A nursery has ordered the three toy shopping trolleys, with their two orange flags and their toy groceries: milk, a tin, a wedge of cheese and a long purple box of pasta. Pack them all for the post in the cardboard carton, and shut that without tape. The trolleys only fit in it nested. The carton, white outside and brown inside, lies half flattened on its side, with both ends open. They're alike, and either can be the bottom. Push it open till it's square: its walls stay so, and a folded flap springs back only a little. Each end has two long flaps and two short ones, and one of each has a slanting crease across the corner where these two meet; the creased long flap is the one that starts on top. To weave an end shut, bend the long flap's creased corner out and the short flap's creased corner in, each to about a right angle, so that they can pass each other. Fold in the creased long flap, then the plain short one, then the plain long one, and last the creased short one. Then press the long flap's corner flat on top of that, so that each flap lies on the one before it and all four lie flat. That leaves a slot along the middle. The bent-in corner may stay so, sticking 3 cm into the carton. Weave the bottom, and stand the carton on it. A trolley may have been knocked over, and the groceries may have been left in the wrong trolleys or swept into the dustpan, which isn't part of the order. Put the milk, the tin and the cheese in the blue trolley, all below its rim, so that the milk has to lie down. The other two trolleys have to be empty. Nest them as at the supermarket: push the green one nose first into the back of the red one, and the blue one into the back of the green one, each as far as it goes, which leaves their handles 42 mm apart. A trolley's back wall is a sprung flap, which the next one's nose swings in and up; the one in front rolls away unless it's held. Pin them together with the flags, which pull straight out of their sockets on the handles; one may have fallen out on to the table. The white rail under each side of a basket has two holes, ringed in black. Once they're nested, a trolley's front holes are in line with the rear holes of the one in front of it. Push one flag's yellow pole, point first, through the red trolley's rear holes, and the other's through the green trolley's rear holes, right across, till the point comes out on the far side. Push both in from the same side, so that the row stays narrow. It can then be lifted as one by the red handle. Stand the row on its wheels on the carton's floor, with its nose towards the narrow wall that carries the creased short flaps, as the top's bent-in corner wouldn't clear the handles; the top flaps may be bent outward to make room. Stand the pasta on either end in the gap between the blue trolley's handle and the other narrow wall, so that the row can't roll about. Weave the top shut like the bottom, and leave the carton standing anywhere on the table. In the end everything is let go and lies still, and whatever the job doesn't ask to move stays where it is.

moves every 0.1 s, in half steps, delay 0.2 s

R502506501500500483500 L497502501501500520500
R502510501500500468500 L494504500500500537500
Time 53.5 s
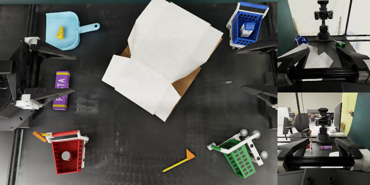C575 R545614296401485497497498600068 L458625296600501504504500400068

R503502503500500463500 L491496501499500549500
R503494503500500468500 L490492503500500554500
R503494503500500461500 L490490503500500558500
R505498504499500454500 L490490503501500561500
R505500504499502448500 L491492501501500561495
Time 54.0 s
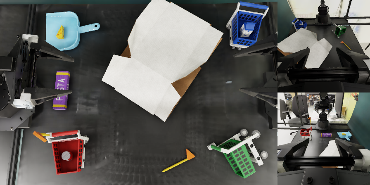C575 R546619296401514497497497600068 L456627296592538504503502400068

R505502504498502445500 L488494502499500560495
R506502502500500446495 L489492500499500562500
R506502502500500446495 L488490502499500562500
R505500504500500446500 L488490502501500561500
R507500505500502446500 L488490502501500561500
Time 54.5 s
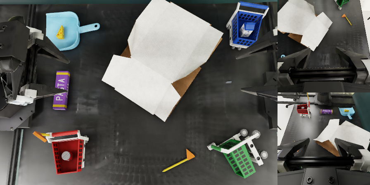C575 R548623296416555498497499600064 L453628296563578503501503400063

R507500505500502446500 L487490501501500561500
R505500504502500447500 L487490499499500560500
R506500502500500446500 L492488499500500537500
R506500502500502446500 L496488499500500515500
R507498503502502447500 L501486498
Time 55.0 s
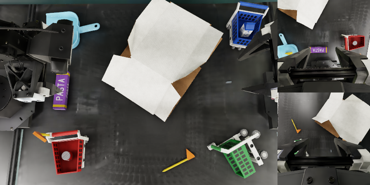C575 R550627297449586498496500600064 L450629297522598503499503400063

R508498501502500447500 L503486499
R504494500500500468500 L503486499
R501490498498500488500 L503486499
R497484497 L501490498
R497484497 L501494498
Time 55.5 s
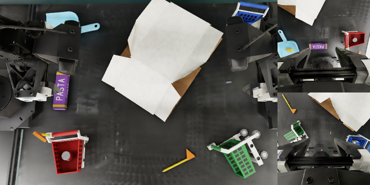C575 R552630298481598499497501600064 L450628297520598503499503400063

R496484499 L501496498
R498486499
R498488499
R500492500
R502494501
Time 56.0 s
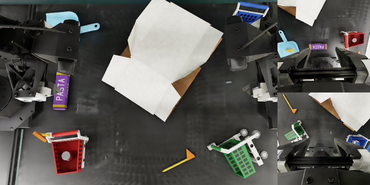C575 R551629298480598498497501600064 L450628296521598503499503400063

R500496500
hold
hold
hold
hold
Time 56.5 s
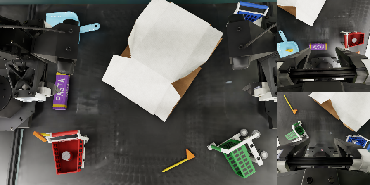C575 R551628298479598498495501600064 L451628296521598503498504400063

R490522535509488493500 L523520503510520502500
R480546570516474487500 L546542503521540506500
R478566597516470481500 L560560501529554509500
R486574604515468478500 L561564499530558512500
R499580603512468475500 L558566495528558511500
R506580602510468474500 L556566495527558513500
R510580599509468473500 L551568491527558513500
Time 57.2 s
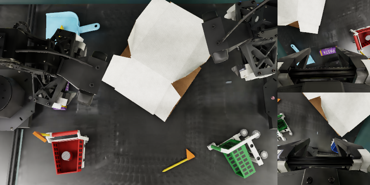C575 R547638316489599506471491595064 L462637297520597514462520410063

R512578598509466473500 L550568488526558515500
R512578600509466473500 L546568486526558515500
R512576600508468475500 L543568485524558514500
R512578600510468474500 L540568482524558514500
R507574600512466477500 L537568478524558516500
